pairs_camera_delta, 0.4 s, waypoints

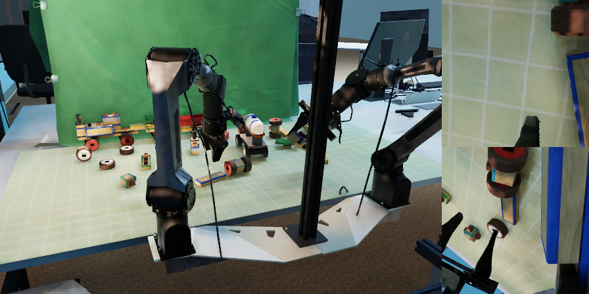R 225 -32 1038, -72 64 26, 54 75 -38, 31. L -22 14 1089, 0 84 54, 40 50 -77, 57. Camera 499, 0 -93 -36

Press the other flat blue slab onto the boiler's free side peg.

R: position x=-3 y=+2 z=+0 rotation rx=-17.8 ry=+10.1 rz=+7.5 grip=-12 | L: position x=-7 y=+36 z=-5 rotation rx=-11.3 ry=-14.7 rz=-7.6 grip=+1
